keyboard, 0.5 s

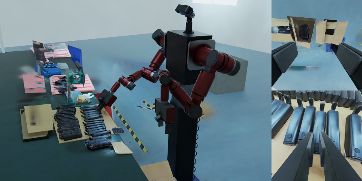R -270 834 1887, -60 71 -37, -53 0 85, 9. L 155 715 1370, 2 100 0, -34 1 94, 78. Camera 879, 0 34 94, 100 0 0

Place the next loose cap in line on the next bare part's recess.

R> d3 r4 w3 z15
